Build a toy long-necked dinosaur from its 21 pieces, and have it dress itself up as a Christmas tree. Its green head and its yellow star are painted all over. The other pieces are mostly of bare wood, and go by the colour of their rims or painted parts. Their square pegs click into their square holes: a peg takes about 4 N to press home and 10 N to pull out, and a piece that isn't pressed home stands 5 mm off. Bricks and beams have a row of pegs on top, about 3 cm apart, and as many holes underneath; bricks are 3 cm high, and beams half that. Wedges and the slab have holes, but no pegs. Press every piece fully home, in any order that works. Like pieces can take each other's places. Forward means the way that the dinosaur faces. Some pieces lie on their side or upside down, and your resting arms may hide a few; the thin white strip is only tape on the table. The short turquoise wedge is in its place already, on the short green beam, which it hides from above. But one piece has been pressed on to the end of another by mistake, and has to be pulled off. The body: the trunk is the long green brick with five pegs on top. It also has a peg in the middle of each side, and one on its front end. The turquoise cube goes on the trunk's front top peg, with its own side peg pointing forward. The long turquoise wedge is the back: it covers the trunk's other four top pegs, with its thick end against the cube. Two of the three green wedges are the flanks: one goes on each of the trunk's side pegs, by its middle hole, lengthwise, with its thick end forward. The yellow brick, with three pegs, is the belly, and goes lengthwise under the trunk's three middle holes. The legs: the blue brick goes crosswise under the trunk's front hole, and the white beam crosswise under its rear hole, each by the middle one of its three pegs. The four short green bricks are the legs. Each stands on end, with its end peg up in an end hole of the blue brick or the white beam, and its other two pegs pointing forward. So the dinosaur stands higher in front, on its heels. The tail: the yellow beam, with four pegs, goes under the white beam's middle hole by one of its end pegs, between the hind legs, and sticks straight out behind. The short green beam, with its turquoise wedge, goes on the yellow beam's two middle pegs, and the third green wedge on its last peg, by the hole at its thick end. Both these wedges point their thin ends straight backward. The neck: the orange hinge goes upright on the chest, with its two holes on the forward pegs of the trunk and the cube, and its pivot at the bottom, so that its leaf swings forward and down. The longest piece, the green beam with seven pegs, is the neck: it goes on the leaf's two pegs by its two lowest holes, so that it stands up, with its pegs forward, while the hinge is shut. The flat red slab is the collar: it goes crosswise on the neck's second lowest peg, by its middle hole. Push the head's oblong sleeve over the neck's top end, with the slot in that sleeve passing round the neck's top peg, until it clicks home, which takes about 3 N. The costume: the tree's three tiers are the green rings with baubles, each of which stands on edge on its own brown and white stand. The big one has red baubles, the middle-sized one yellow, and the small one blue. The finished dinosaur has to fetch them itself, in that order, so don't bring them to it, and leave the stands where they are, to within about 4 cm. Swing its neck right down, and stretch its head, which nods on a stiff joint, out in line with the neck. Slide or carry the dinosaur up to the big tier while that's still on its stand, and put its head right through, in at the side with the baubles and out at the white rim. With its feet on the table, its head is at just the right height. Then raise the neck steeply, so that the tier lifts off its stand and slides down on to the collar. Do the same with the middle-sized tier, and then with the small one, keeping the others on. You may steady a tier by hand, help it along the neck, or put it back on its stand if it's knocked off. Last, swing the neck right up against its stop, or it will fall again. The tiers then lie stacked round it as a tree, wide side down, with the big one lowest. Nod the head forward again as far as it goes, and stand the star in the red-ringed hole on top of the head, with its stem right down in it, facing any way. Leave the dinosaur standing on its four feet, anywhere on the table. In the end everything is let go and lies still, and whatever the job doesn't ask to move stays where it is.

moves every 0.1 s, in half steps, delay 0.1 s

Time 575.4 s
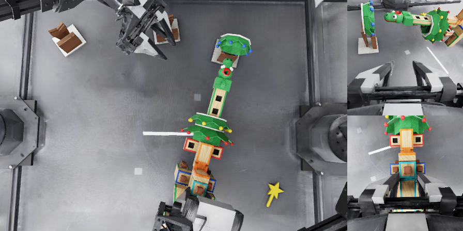C585 R516640225512585552597502474031 L500650303571547448452478415039

R510514508499500494490 L507472492503502493500
R511514502498500492490 L507474492503502493500
R509512494499500494490 L505476493501502494500
R509512494496500493490 L505478493
